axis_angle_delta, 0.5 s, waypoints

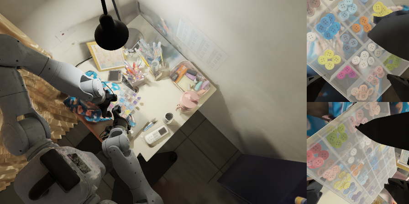R 294 94 98, 45 49 -75, 22 75 63, 79. L 258 169 81, 0 -22 -98, -56 -81 18, 79. Camera 304 -122 1172, 13 14 -98, 72 -69 0

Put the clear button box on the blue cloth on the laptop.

right position: -1.7 3.3 0.3; rotation: 0.21 0.03 0.98 6.4
left position: -2.0 1.9 0.1; rotation: -0.08 -0.04 1.00 6.0
